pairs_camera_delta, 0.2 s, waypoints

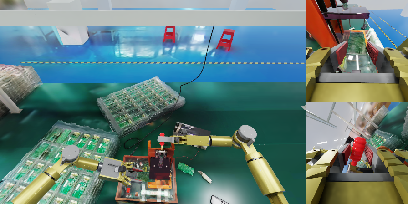R 35 167 660, -100 -3 3, 2 24 97, 34. L -70 385 757, 89 36 29, -4 68 -73, 46. Base. Camera 941, 0 -74 -68

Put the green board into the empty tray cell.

R: position x=+0 y=+0 z=-10 rotation rx=+9.1 ry=+0.1 rz=-0.2 grip=-3 | L: position x=-43 y=-19 z=-13 rotation rx=+0.0 ry=-1.8 rz=-2.0 grip=-5 | base forward=+0 left=+0 turn_left=+0.0
